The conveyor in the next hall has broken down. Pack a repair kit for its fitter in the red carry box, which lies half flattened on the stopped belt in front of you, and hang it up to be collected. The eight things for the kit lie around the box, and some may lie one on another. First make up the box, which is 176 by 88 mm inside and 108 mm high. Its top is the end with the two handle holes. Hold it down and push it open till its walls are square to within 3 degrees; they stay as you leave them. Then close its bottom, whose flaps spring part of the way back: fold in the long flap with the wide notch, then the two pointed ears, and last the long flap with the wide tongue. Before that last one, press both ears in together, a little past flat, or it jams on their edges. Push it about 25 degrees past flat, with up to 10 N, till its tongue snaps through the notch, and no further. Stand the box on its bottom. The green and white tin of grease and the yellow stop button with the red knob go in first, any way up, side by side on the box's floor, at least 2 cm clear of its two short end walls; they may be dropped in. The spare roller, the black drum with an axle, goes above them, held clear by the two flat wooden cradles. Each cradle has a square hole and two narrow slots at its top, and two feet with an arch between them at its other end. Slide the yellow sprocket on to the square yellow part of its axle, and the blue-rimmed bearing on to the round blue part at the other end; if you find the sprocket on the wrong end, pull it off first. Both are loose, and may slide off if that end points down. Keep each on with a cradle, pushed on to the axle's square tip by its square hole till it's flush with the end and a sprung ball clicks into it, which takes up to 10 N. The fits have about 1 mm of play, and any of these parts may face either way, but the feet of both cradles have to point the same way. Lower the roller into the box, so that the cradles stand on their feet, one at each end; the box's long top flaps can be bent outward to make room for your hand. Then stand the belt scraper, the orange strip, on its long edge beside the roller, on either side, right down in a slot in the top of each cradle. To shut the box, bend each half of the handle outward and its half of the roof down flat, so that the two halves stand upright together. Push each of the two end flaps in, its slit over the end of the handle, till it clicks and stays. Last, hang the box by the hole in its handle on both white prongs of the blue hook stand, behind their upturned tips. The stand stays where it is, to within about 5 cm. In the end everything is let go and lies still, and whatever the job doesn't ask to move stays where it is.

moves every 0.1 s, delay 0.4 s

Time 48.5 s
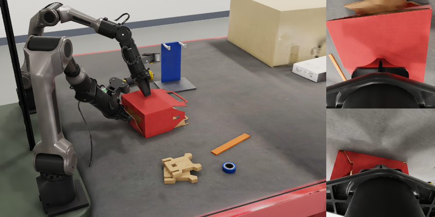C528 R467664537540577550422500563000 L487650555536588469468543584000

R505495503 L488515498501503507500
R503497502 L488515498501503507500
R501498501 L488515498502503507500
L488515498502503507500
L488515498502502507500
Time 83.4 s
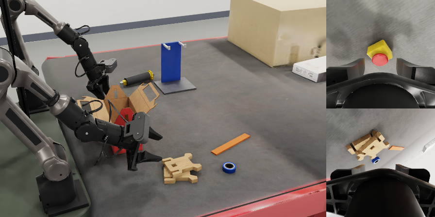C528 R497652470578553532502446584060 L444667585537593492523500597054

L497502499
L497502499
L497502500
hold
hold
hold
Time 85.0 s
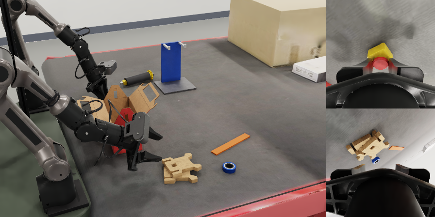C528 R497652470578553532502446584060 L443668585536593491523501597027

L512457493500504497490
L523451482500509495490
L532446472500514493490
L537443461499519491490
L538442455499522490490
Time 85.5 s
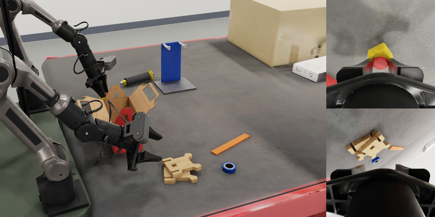C528 R497652470578553532502446584060 L444662585536593491524501597027

L536446447499524491490
L534447441498526492490
L529451435497527493490
L525453430497529493490
L519461424497531494490
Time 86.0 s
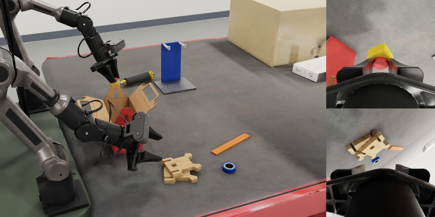C528 R497652470578553532502446584060 L457642573542589482544497590027

L514466419497532495490
L505478417497533498490
L498485415497533499490
L492496425497530501490
L487503435497526503490
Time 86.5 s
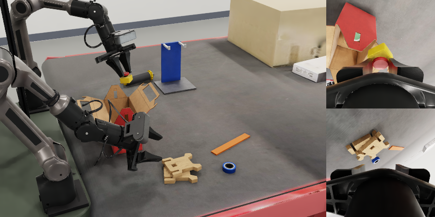C528 R497652470578553532502446584060 L469627547537586465575494566027

L489512459497517503490
L492518477497509502490
L495505489496504500490
L496493492495502498490
L496484492495501497490
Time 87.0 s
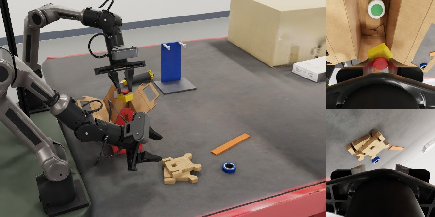C528 R497652470578553532502446584060 L470631520518587455594497533027

L496481492495501497490
L496480492495501497490
L495480493495501498490
L496482494495501498490
L497486496497500498490
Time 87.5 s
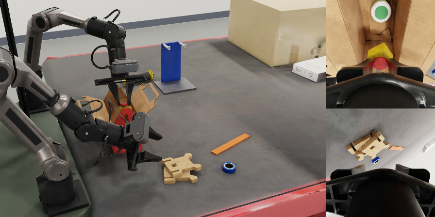C528 R497652470578553532502446584060 L468640516511589455597501526027

L498492497
L499497499
hold
hold
L501514499504500502490
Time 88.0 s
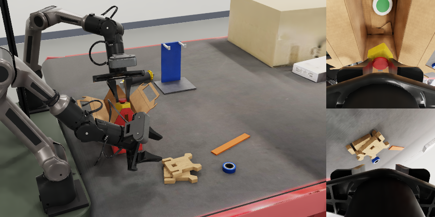C528 R497652470578553532502446584060 L468636515512587452597500525027

L501529499509500503490
L502538499510500503490
L503541500509500502490
L504539502507499501490
L504539503505499501490
L503539504505499501490
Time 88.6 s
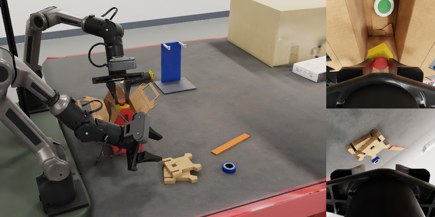C528 R497652470578553532502446584060 L467639514511589455597501525027

L503539504505500500490
L502528503504501500490
L501517503503502500490
L500510504503502500514
L500508504502501500509
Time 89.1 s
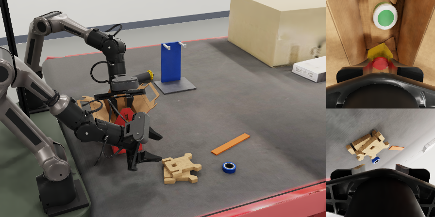C528 R497652470578553532502446584060 L468653513510591461596501527027

L500508504502501500505
L499508504
L499507504
L499506503
L499490502
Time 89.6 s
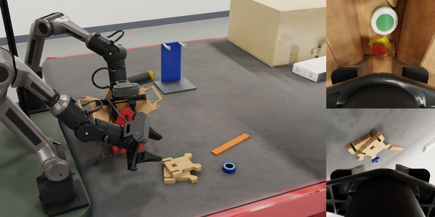C528 R497652470578553532502446584060 L468657513510592461596501527036

L499474502499500500500
L498461501498500499500
L498451500496500499500
L500449501497500498500
L500451502
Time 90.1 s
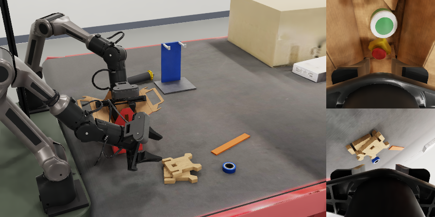C528 R497652470578553532502446584060 L468658514509592463597501525036

L500453503497498497500
L500454503496497495500
L508463519497490495500
L516472534498484497500
L525483556499476499507
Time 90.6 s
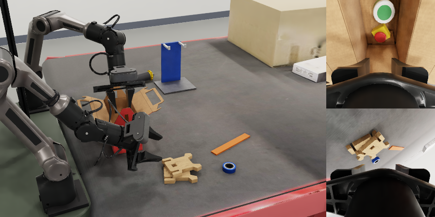C528 R497652470578553532502446584060 L467643513510591461597500524036

L528491569500471500507
L528497578501467500508
L528499580501466499500
L525501582500465499506
L522502583500465499500
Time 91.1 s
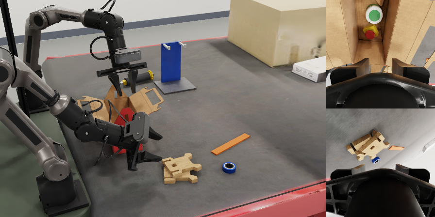C528 R497652470578553532502446584060 L472633524519590462591497540040

L518505583500464499506
L515507584500465498505
L510509584500465498506
L507510585500465497500
L503512585500464497506
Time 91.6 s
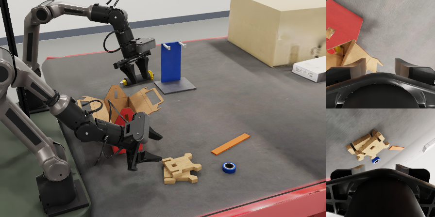C528 R497652470578553532502446584060 L481636556531592476564498577050

L500513585501465496505
L496514585501465496506
L493515585501466495505
L489517584501466495500
L486520583501467495500
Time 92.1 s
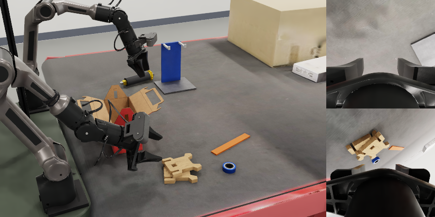C528 R497652470578553532502446584060 L483642589538592493520499598059

L485523577502470495500
L484524571502473495500
L489527553503481495500
L494529537503488496500
L499520522503494497500
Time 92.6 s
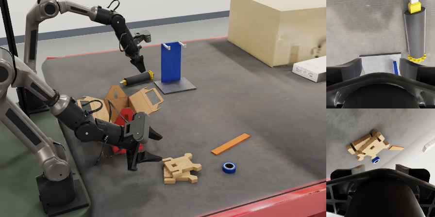C528 R497652470578553532502446584060 L478651621540591511472500596064

L502509512503498498500
L503499509503499498500
L504497508503500498500
L503497507503500498500
L503497507503500498500
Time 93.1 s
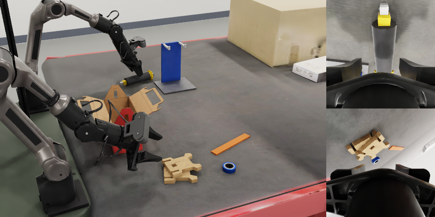C528 R497652470578553532502446584060 L473662636538590520451502587064

L503497506503500499500
L502498504
L501499503
L501499502
L502498501
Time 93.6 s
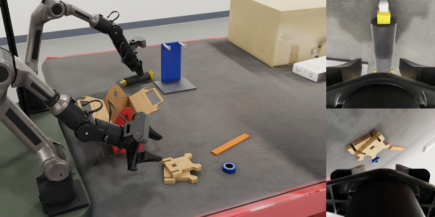C528 R497652470578553532502446584060 L474662637539589521451501587064

L502498501
L501498501
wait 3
L500510500
L500522500
L500527500
L498528499
L497521498
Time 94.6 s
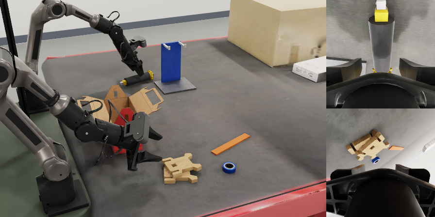C528 R497652470578553532502446584060 L474662638540589522451500587064

L497515498
L497509498
L496506498
L496505498
L496505498
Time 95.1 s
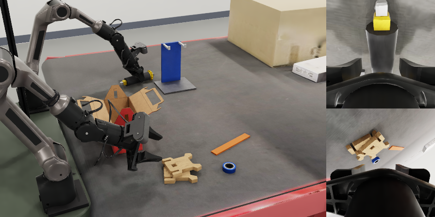C528 R497652470578553532502446584060 L475670638540589523451500587064

L496505498
L496504498
L496504498
L498502499
hold
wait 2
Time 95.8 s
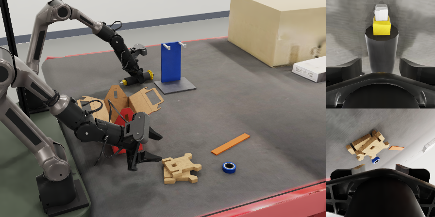C528 R497652470578553532502446584060 L475671638540589523451500587064

L500500500500500500461
L500500500500500500461
L500500500500500500474
L500500499500500500488
L500500499500500500488
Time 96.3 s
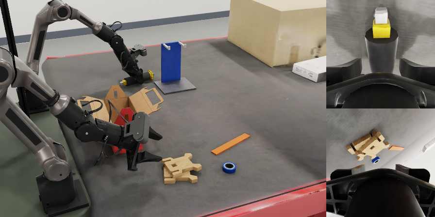C528 R497652470578553532502446584060 L474672638540589522451500587058

L500500499500500500488
L500487500
L501475500500501499490
L500465500
L503455501
L505456490506507494490
L504461477510514492490
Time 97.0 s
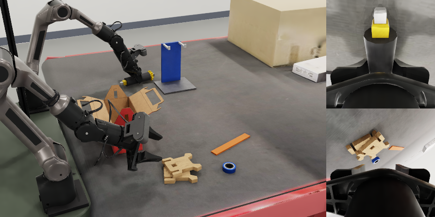C528 R497652470578553532502446584060 L474671638539589522451500587038

L503467464516524489490
L504471455521531487490
L506470453525534484490
L507469454526535482490
L508467454527535480490
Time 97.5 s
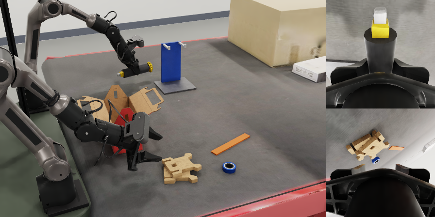C528 R497652470578553532502446584060 L472660634543587523458497591038

L509466453527534479490
L509464451526534477490
L509462449526533476490
L507461444525533475490
L506459441525532474490
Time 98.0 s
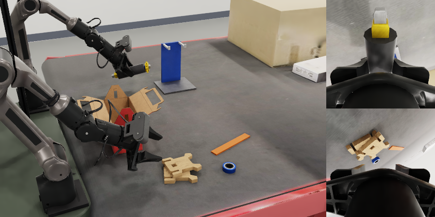C528 R497652470578553532502446584060 L469653615567571520501472596038

L502458438523532472490
L499456436522532470490
L495455434520531469490
L491453432518530469490
L488456437514527470490
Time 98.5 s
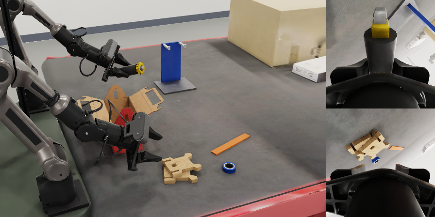C528 R497652470578553532502446584060 L468643594588547503531439573038

L487458443511524472490
L493468463505515480490
L499476481500507486490
L503482494497502491490
L504485498496501493490
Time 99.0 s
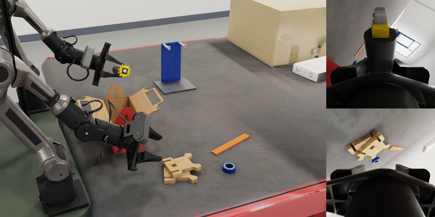C528 R497652470578553532502446584060 L462632569593521471531413538038

L505485499496500494490
L505486499495500494490
L505488500496500495490
L505490500497499497490
L504494501
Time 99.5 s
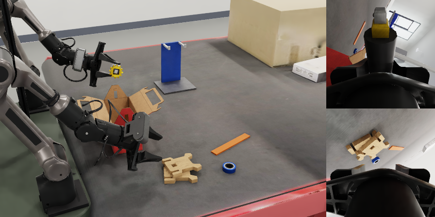C528 R497652470578553532502446584060 L460629562592514462526408529038

L503496501
L502499500
hold
hold
hold
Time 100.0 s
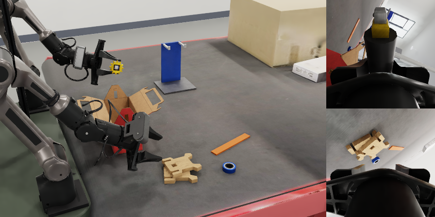C528 R497652470578553532502446584060 L461626562592508462521408532038

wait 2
R499489514501493495500
R497478527502486490500
R493464544503478484500
R490454555505473480500
R483449563506469480505
R478447566506467480506
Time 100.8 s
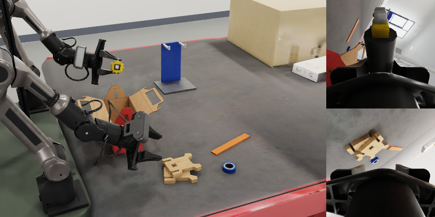C528 R496651472578552534499446584060 L461625562592508462521408533038

R472449567506465482505
R467452566506463484500
R461458566504461488500
R457464566503460491500
R453473564501460494500
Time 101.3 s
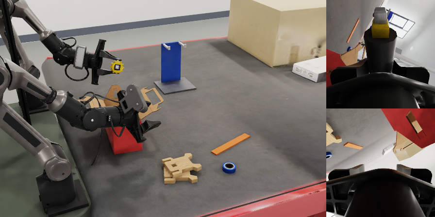C528 R491634495568531566453449572065 L461625562592508462521408533038

R452480561499460496500
R455488554498464498500
R460493549497469500500
R475500540499482502500
R488503534500493503500
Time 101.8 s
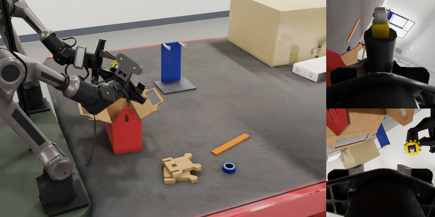C528 R475618523524520595413460530066 L461625562592508462521408533038

R499504528501502504500
R506502524502505503500
R510501521502507503500
R509500520503507503500
R510497514503507503500
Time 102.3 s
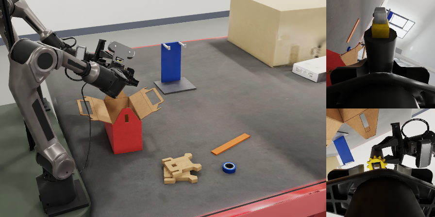C528 R459618541486525596407464496066 L461625562592508462521408533038

R508495509502506502500 L498497496
R506493504502505502500 L497496493500503497490
R505493503502504502500 L497496493500504497490
R505493503502504502500 L497495493500504497490
R505493503503504502500 L497495494500503498490
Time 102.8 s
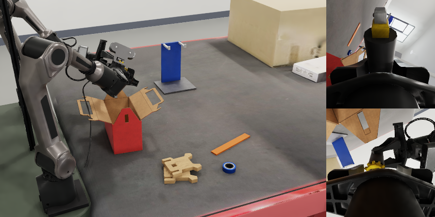C528 R460621548488525596407463498066 L462627564593510465522409534038

R505494502502504502500 L497496493500503498490
R504495501502503501500 L498497494
R504497499 L502502508500497501490
R503498499 L504505513500495503490
R502499498 L504505512500495503490
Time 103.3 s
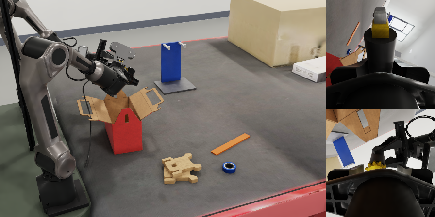C528 R460621549489524597407462499066 L461626562592508462522408533038

R501499498 L503505510500495503490
L502504507500497502490
L501502504
hold
hold
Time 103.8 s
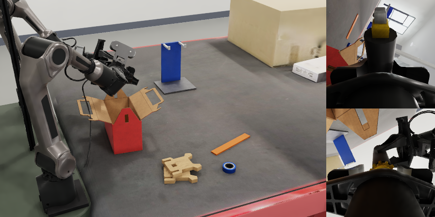C528 R460620550491523597408461500066 L461625560591507459521408532038

hold
hold
hold
hold
hold
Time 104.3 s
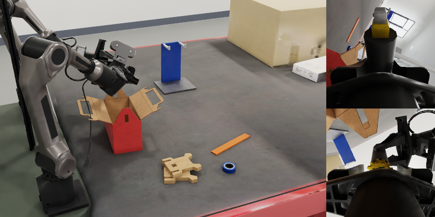C528 R461620549491523597408462500066 L461625561592508461522408533038

R500500500500500500495
R500500500500500500495
R500500500500500500490
R500500500500500500490
R500500500500500500490
R500500500500500500490
R500500500500500500490
R499500500500499500490
R499500501500499500490
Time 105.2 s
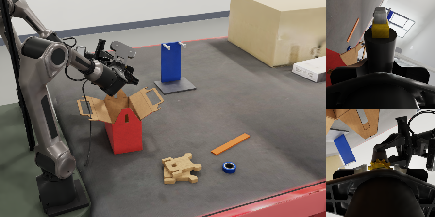C528 R461620549491523597408462501053 L461625561592508461521408533038

R499500501500500500495
R499500501500499501495
R499499498500499501495
R500498495500500501505
R501497491
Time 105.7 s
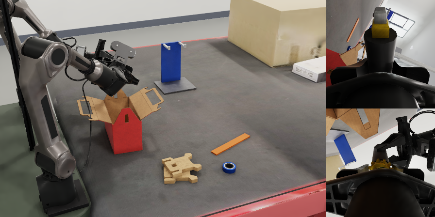C528 R461620549491523597408462501047 L461625561592508461521408533038

R501496487
R502494483
R502493480
R502492476
R502492474
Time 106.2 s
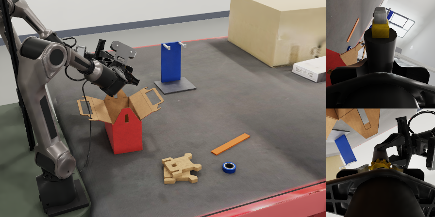C528 R461619547492523597408461501047 L461625561592508461521408533038

R501495482
R501499492
R501502498
R502503500
R503503500
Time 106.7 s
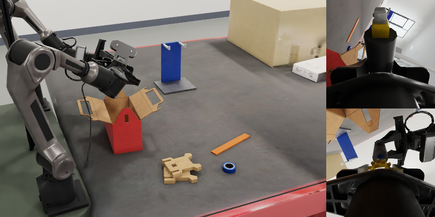C528 R462615538491522597407462500047 L461625561592508461521408533038

R503503500
R503503500
R502502500
R502502501
R502502501
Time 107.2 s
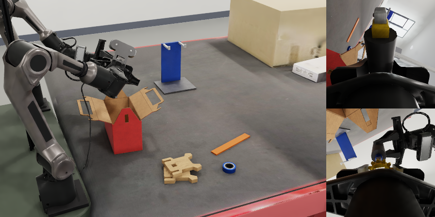C528 R462615537490522597407462499047 L461625561592508461521408533038

R502502501
R501501501
R501501500
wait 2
R503497492 L504500503492498502490
R504493483 L507499506484495505490
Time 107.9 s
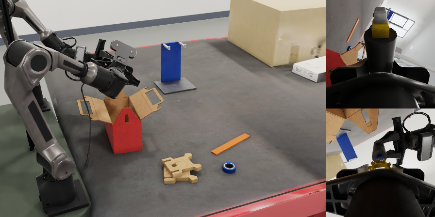C528 R462615537491522597408461500047 L461625561592508461521408533038

R504489496500507505500 L511498510473493508490
R501484513501511509500 L514498512466491509490
R502483528500518516500 L515497511462491510490
R507479535500524521500 L515496510459491509490
R509477533499527526500 L515495509458491508490
R508478529497528528500 L514495508458492507490
R506481523496527530500 L513495507458492506490
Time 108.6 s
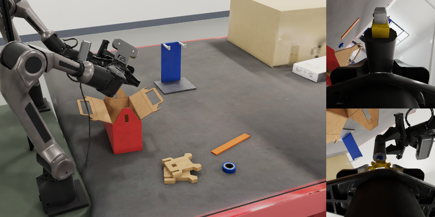C528 R464614537498523597412454509047 L464626565594507468526423559038

R505484519495525530500 L512494506457493505490
R503484516494523530500 L511494505457493504490
R501482514494521529500 L510494505458493503490
R499480512494518529500 L510494504458493502490
R499478511495516527500 L509494503458493501490
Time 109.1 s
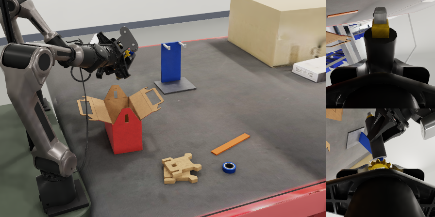C528 R468608550526532591447426541047 L469626569598506480521473594038

R500477510497513523500 L509493502458494500490
R502476508499511519500 L508493502459494499490
R504478504500506509500 L508493502459494498490
R507480500502503500500 L508493501459494497490
R509481497502501494500 L509493500459495496490
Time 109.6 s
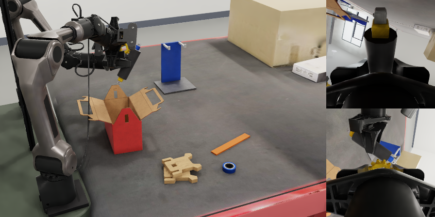C528 R469607555531555578501418558047 L472626572599505491507529596038

R510481497503500491500 L508493500460495496490
R510480497503500491500 L508493499460495495490
R510479497503500491500 L508493498461495494490
R510481497503500491500 L509494498461495494490
R508484497502500492500 L509494499461494493490
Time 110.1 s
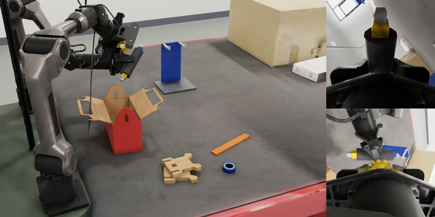C528 R467606558524565572526424559047 L474626575600504505494583556038

R505489498502499494500 L509493499461494492490
R502494499501499497500 L509494498461494491490
R501497500 L510493499462494490490
L511493498463494490490
L511492498468495490490
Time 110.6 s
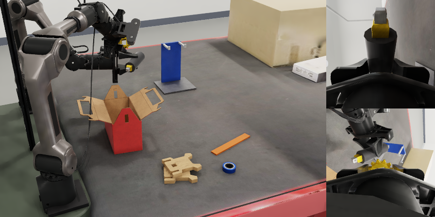C528 R469603558528562573522422558047 L477627578598506517495600498038

L510492498472496490490
L508493495484500493490
L506493492494502496490
L505492490501504497490
L504491490503505498490
